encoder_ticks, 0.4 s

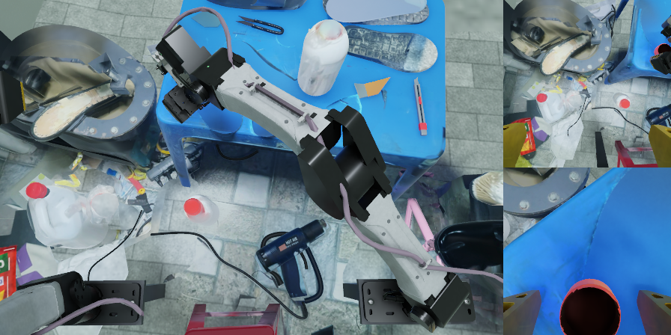R joints 46 149 130 -43 1 1, 429 129 524, 33 34 -88, 71 -71 -1, 73. L joints 12 76 98 -84 7 12, 275 351 818, 49 -1 -87, -2 -100 0, 94. Camera 52 -13 1223, 29 1 -96, -1 -100 -2
2568,3747,3533,1562,2054,2055,73,2187,2917,3168,1097,2127,2188,94

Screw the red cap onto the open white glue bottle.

2568,3737,3502,1582,2055,2055,30,2187,2917,3168,1097,2127,2188,94
